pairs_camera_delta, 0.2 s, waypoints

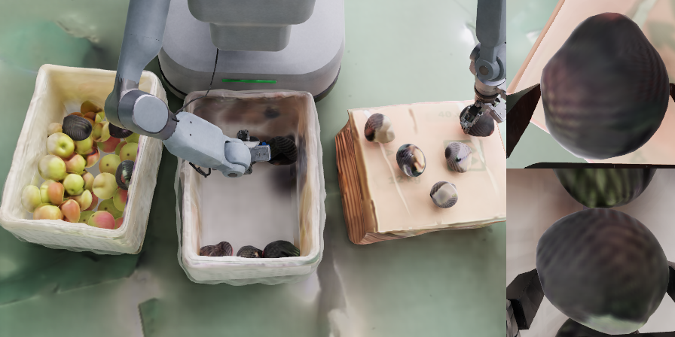R -16 -55 2003, 12 -9 99, 8 99 8, 87. L 647 -132 1863, 15 45 88, -74 64 -20, 101. Camera 1924, 2 -34 -94

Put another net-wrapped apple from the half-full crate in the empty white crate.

R: position x=+2 y=-3 z=+3 rotation rx=+0.2 ry=+0.3 rz=+0.3 grip=-11 | L: position x=+0 y=+2 z=+5 rotation rx=+0.1 ry=+0.0 rz=+0.1 grip=+1
